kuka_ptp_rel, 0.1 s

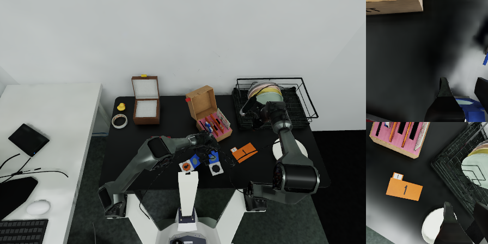R joints -6 76 -57 -2 51 -55, 307 -341 282, 38 -8 -92, 68 -65 34, 29. L joints -60 137 -95 1 52 5, 227 -89 47, 0 3 -100, -93 -37 -1, 39. Camera -167 10 1078, 51 -2 -86, -5 -100 -1

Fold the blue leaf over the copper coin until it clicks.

R: GRIP(29.9)
L: PTP_REL {A1 0.16, A2 -1.44, A3 2.10, A4 0.01, A5 -0.68, A6 0.14}
L: GRIP(38.1)
